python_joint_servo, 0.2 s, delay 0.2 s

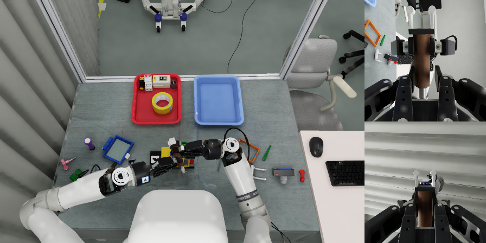R joints -34 -9 22 -80 -37 10 75, 390 2 365, -15 97 21, 2 21 -98, 23. L joints -51 45 -65 -127 59 20 4, 351 -9 366, 39 -90 -18, -4 -21 98, 31. Camera -14 -23 1292, 49 0 -87, 1 -100 0
right.servo_j([-0.600, -0.165, 0.377, -1.403, -0.646, 0.178, 1.303])
right.gripper.move(0.023)
left.servo_j([-0.897, 0.794, -1.127, -2.211, 1.035, 0.341, 0.062])
left.gripper.move(0.031)

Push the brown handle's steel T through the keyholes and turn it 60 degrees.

right.servo_j([-0.600, -0.165, 0.377, -1.403, -0.651, 0.178, 1.303])
right.gripper.move(0.000)
left.servo_j([-0.887, 0.847, -1.117, -2.244, 1.048, 0.331, 0.051])
